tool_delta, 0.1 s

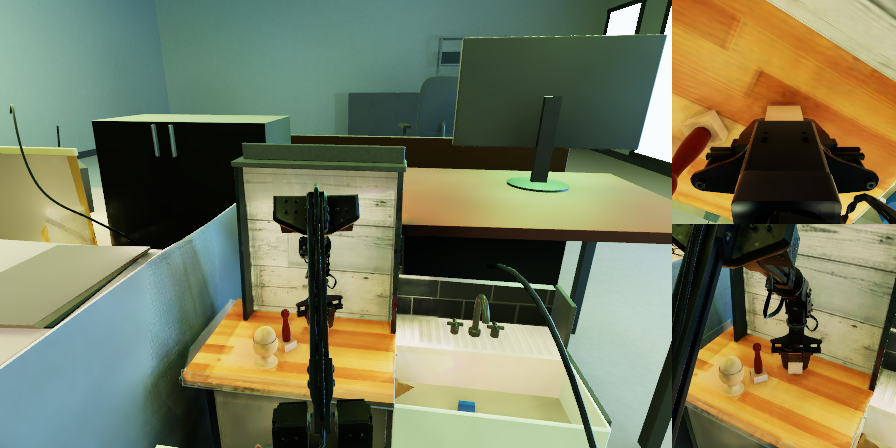R -34 479 720, 0 100 0, 94 0 34, 29. Camera 605, 0 34 94, 100 0 0

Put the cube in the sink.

R458541492500500510471
